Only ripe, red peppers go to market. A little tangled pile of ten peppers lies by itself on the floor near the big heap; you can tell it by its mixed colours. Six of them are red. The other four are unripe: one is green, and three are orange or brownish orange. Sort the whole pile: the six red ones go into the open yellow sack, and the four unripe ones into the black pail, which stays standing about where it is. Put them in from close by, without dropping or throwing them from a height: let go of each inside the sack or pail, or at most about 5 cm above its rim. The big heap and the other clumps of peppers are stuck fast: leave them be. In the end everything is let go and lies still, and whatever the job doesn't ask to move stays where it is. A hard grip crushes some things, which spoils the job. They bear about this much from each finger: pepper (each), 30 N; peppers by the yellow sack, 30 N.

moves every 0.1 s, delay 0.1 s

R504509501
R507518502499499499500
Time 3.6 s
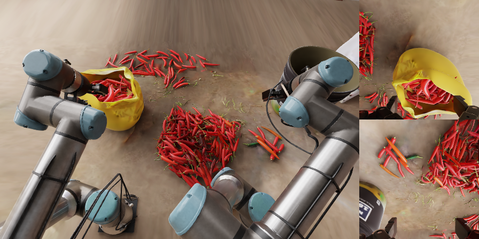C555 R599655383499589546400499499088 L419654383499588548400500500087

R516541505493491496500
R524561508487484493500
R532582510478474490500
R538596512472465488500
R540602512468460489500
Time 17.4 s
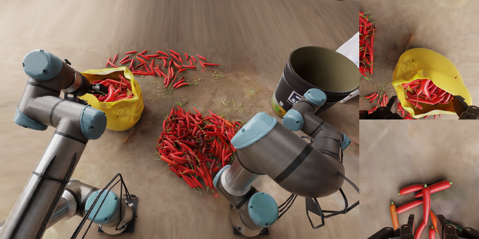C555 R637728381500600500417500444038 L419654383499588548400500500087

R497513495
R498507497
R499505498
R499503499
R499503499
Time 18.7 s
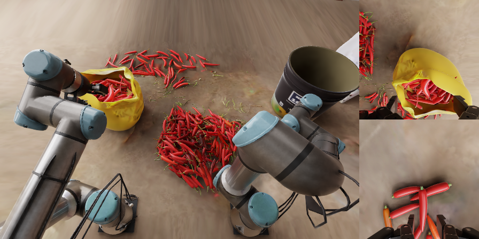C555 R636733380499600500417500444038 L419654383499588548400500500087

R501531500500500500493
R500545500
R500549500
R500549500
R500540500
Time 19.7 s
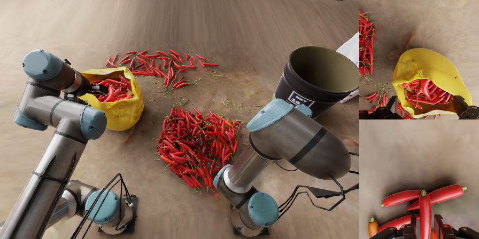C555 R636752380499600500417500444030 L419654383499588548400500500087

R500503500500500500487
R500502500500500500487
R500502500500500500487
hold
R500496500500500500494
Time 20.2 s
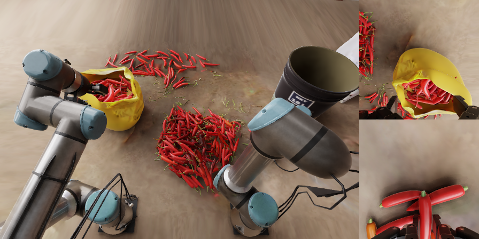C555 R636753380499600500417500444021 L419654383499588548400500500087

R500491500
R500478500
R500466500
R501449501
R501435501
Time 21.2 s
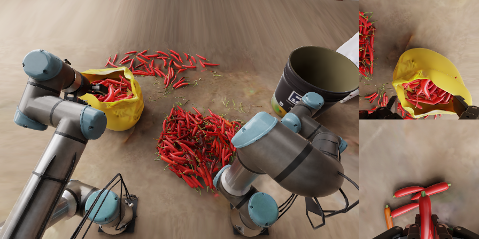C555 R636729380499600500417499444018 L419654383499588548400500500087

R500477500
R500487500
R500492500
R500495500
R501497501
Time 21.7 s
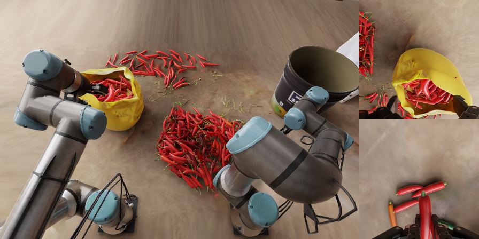C555 R636723380499600500417499444018 L419654383499588548400500500087

R501498501
R501499501
R500499500
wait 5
R489499502 L493500492
R478496505 L485500485
R453491511500501500500 L473500472
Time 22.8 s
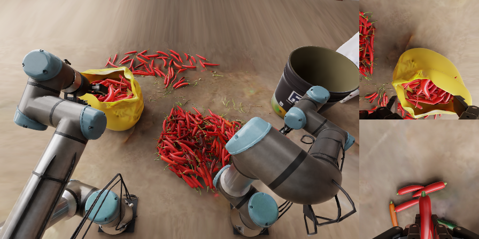C555 R636722380500600500417500444018 L418654382499588548400500500087

R431486516 L463501462
R411482520501502502500 L464501462
R397479522502503502500 L468501466
R389477524503504504500 L478501476
R385475525503505504500 L486501485
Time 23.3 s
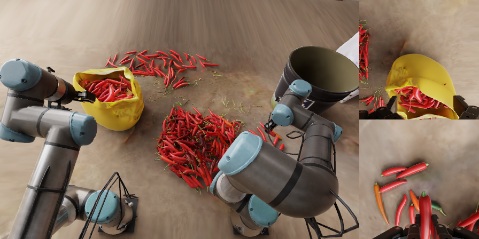C555 R615718385499600501416499445018 L409654373499588548400500500087

R383474526504506505500 L493501492
R382474526504507506500 L496501496
R381473526505507507500 L498500498
R381473526505507508500
R381474526505508508500
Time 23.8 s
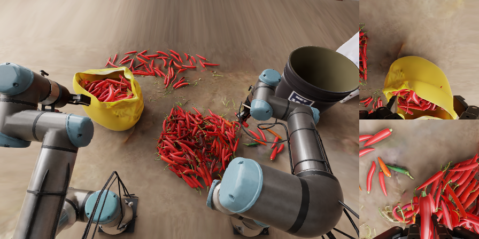C555 R580710394494600505413497451018 L406654370499588548400500500087

R380474526505508508500
R380474526505508508500
R380474526505508508500
R380474526505508509500
R380474526504508509500
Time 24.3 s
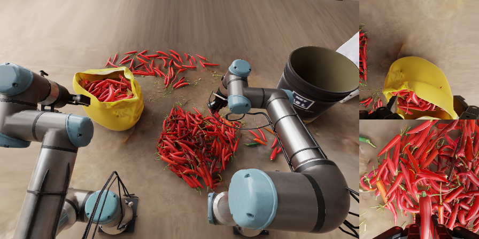C555 R545702403486598512410493458018 L406654370499588548400500500087

R380474526504508509500
R380474526504508509500
R380473526504507509500
R380473526504507509500
R381472526504507509500
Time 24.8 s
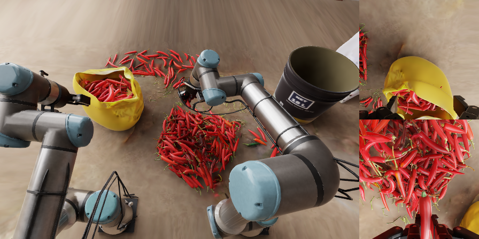C555 R509694411479596518407486465018 L406654370499588548400500500087

R381471526504508509500
R381471526504508509500
R381470526503507509500
R381470526503507508500
R381470526503506508500
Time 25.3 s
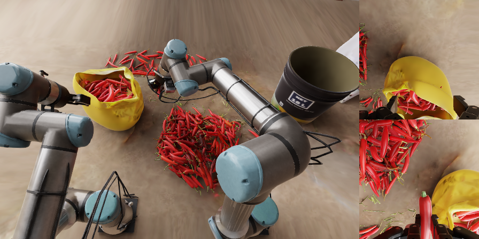C555 R474685420472593524407479471018 L406654370499588548400500500087

R382470526502505506500
R382471525502504505500
R381477525501503504500
R381483525501502503500
R387505523
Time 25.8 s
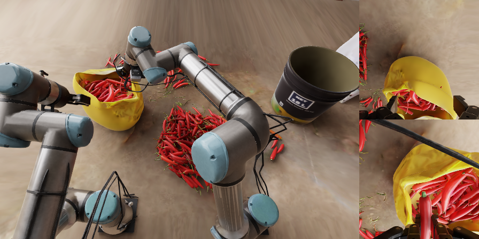C555 R439676429467590527407474475018 L406654370499588548400500500087

R394525522
R418545516
R439559512
R462557507
R478551504
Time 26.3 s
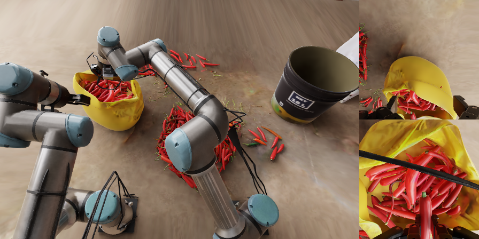C555 R411683435466590528407473476018 L406654370499588548400500500087

R488536502
R494525501
R497515500
R498509500
R499506500
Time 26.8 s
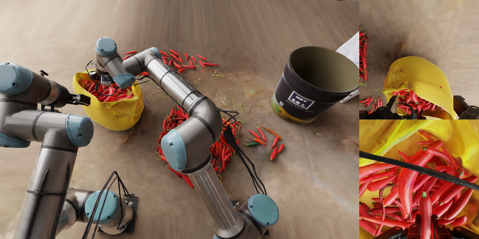C555 R407692436466590528407472476018 L406654370499588548400500500087

R499505500
R499504500
R500503500
R500501500
hold
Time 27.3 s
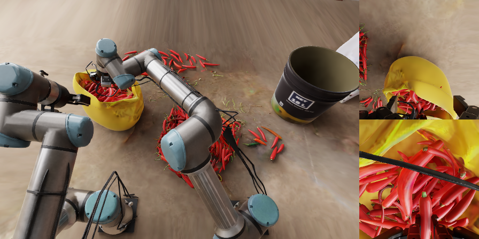C555 R406694436466590528407472476018 L406654370499588548400500500087

hold
hold
R500498500500500500518
R500498500500500500518
R503487499500500500518
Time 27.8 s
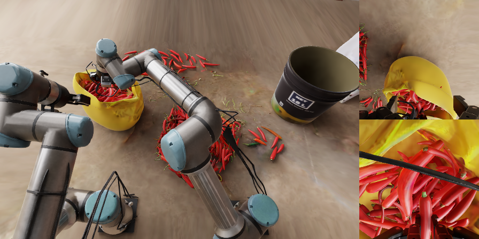C555 R406694436466590528407473476018 L406654370499588548400500500087

R505477499500500500518
R528466495500500500510
R551455491
R577460486
R597470482
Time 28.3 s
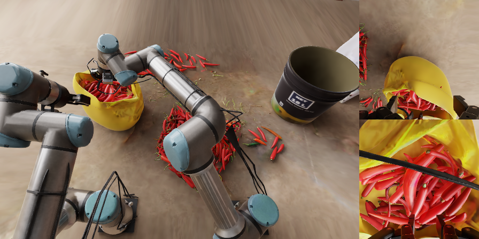C555 R412687435467590528407473476036 L406654370499588548400500500087

R609483480500501500500
R616494478499502500500
R620504477498503500500
R621511476497505500500
R621517476495507499500
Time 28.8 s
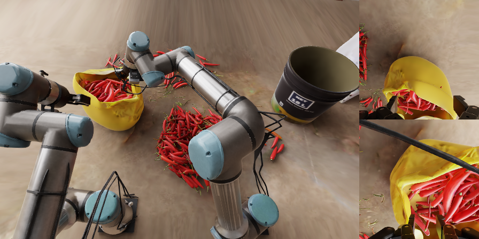C555 R444683430467590527406473478036 L406654370499588548400500500087

R620521476494508499500
R620525476493511498500
R619528476492512498500
R618530476491514497500
R618532476490515497500
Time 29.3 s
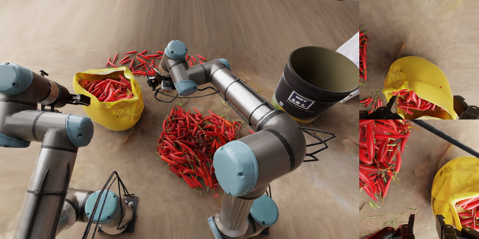C555 R480689423471593524404473489036 L406654370499588548400500500087

R618533476490515496500
R618533476490515496500
R618533476490516496500
R617533476490516496500
R617534476491516496500
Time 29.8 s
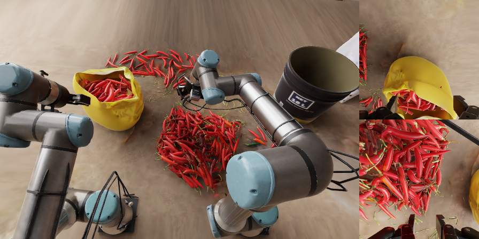C555 R516699416478596518403477507036 L406654370499588548400500500087

R617534476491516495500
R618534477491516495500
R618534477492516495500
R618534476492516495500
R617534476492516495500
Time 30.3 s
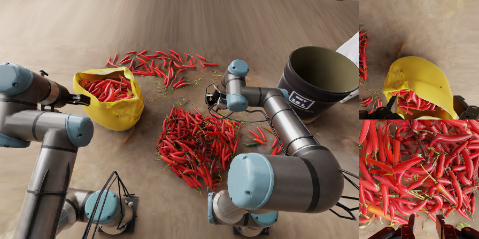C555 R551709409486598512405483525036 L406654370499588548400500500087

R617534476492516494500
R617533476492517494500
R617533476493516494500
R618533476493516494500
R618534476494514494500
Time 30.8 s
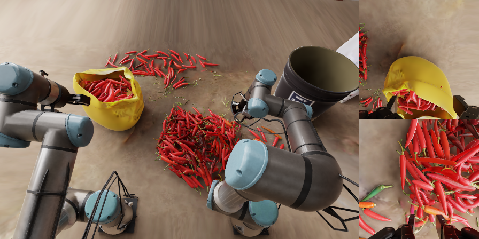C555 R587719402493600506410491542036 L406654370499588548400500500087

R618534476495513495500
R616534477496510496500
R614534477497508497500
R603531479498506497500
R592528481498504498500
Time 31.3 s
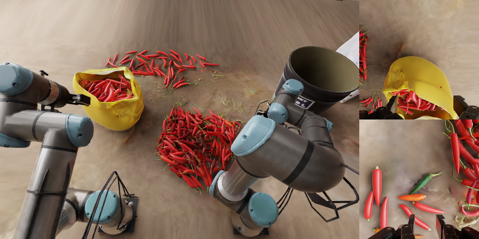C555 R622729395498600501416498554036 L406654370499588548400500500087

R573522484499503499500
R557516488
R538510492
R523506496
R513503498
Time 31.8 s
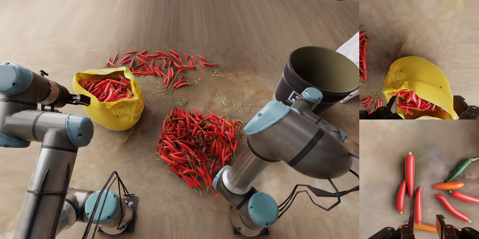C555 R642736390499600500417499556036 L406654370499588548400500500087

R507501499
R504500500
R502500500
hold
hold
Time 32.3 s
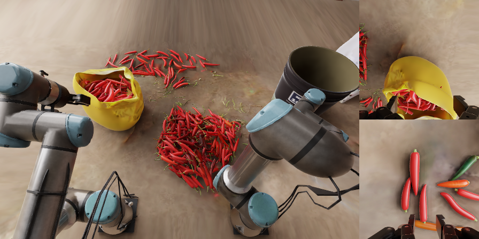C555 R645736390499600500417499556036 L406654370499588548400500500087

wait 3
R500508500
R500515500500499500500
R500532499500498500500
R499546499500497500500
R499550499
R499550499
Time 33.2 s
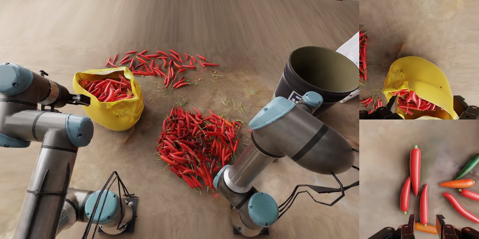C555 R645742390500600500417500555036 L406654370499588548400500500087

R499541499
R499533499
R499523499
R499515499
R499509499
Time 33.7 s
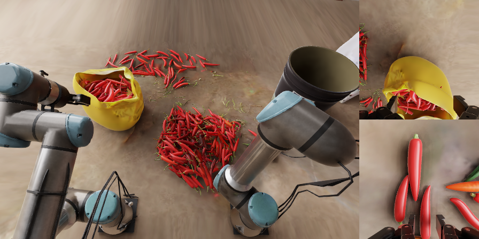C555 R645754390500600501416500554036 L406654370499588548400500500087

R499506499
R499504499500500500481
R499503499500500500481
R500502500500500500481
hold
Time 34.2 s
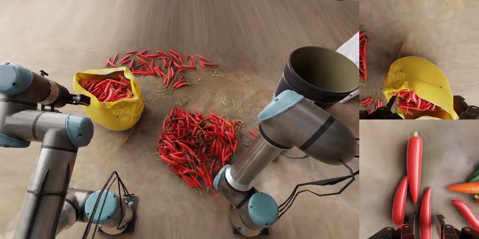C555 R645756390500600501416500554032 L406654370499588548400500500087

R500495500500500500488
R500489500
R500475500
R501462501
R501443501
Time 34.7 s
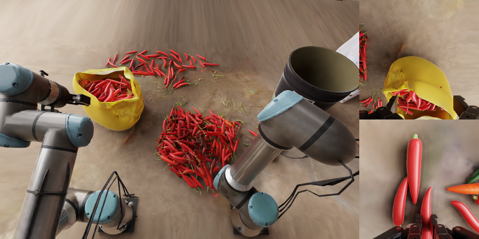C555 R645754389499600500416499554016 L406654370499588548400500500087

R501428501
R501420501
R501416501
R500428500
R500440500
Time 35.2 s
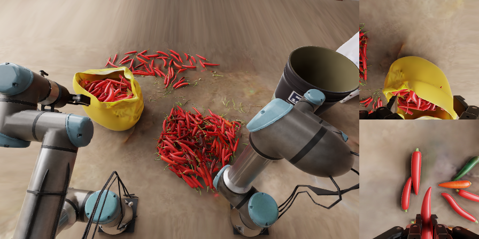C555 R645735390500600500416499554016 L406654370499588548400500500087

R500459500
R500474500
R500485500
R500491500
R500495500
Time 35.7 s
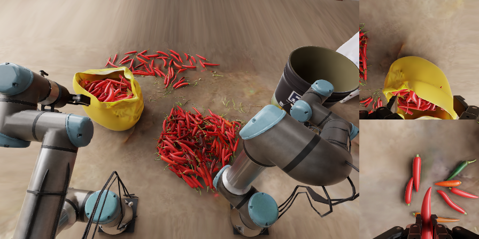C555 R645723390500600500416499554016 L406654370499588548400500500087

hold
hold
R501502500
R501503500
R501503500
R500503500
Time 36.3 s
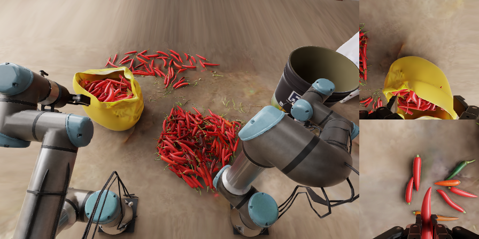C555 R645721390500600501416500554016 L406654370499588548400500500087

R499503500
R499502500
hold
hold
hold
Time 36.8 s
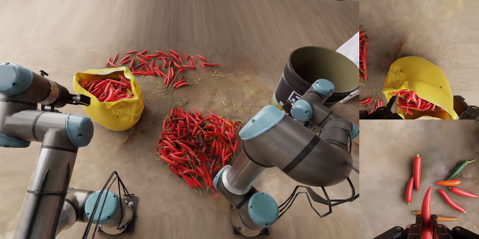C555 R645722390500600501416500554016 L406654370499588548400500500087

hold
R489497502
R478495505
R453490511
R431485515500499500500
R410481520501498501500
R397479523501497502500
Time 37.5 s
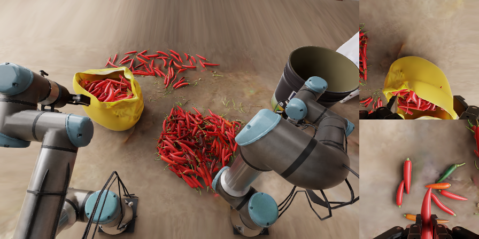C555 R635720392500600500416499554016 L406654370499588548400500500087

R388477524502496502500
R384476525503495503500
R383475526504494503500
R382475526505494504500
R381475526505493504500
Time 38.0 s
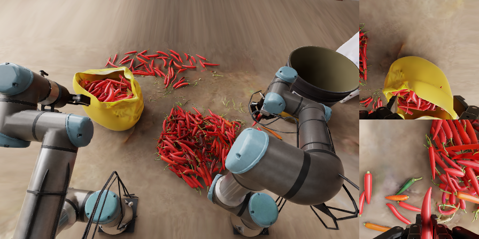C555 R602714400497600502414496550016 L406654370499588548400500500087

R381475526505493505500
R381474526505493505500
R380475526505493505500
R380475526506492505500
R380475526506492504500
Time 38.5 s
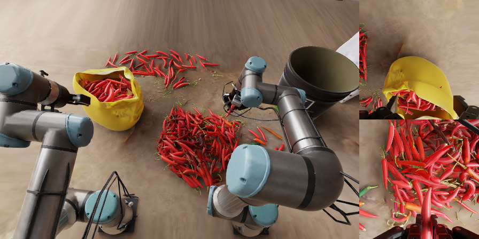C555 R567707409492599507410490543016 L406654370499588548400500500087

R380475527506492504500
R380475527506492504500
R380475527506493504500
R380475527506493504500
R379475527506493504500
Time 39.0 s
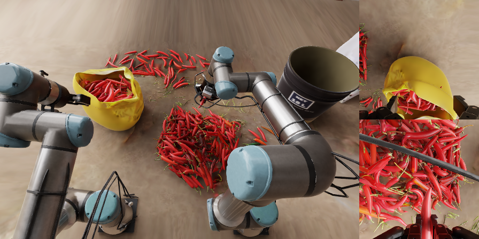C555 R531700418487598512408484535016 L406654370499588548400500500087

R379475527506493504500
R379476527506492504500
R379476527506492504500
R380476527506493504500
R380476526506494504500
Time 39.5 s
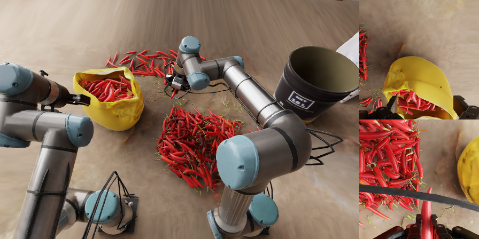C555 R495692426482597517406478527016 L406654370499588548400500500087

R380476526505495503500
R380476526504495503500
R380479526503496502500
R380482526503497501500
R382494525
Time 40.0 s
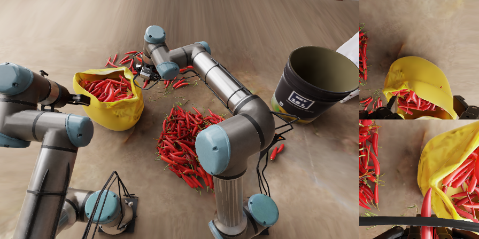C555 R459685435478595520406474520016 L406654370499588548400500500087

R385505524
R405524520
R424539515
R450543510
R470541506
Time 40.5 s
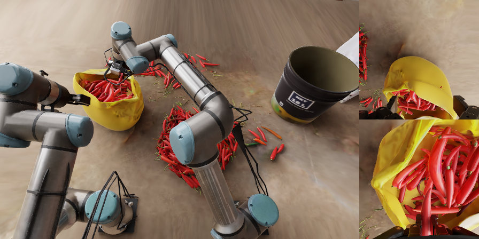C555 R428689442478595521405474519016 L406654370499588548400500500087

R483529504
R492519503
R496511501
R499506501
R499503501
